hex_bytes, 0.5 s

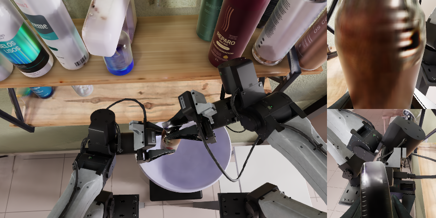R 18 504 154, -92 31 -23, -22 7 97, 27. L 17 613 156, 99 14 8, 8 1 -100, 49. Camera 783, 0 93 38, 100 0 0

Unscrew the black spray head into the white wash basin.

7FE7FC805809807806FFF8047FE7FE80B8007FDF12
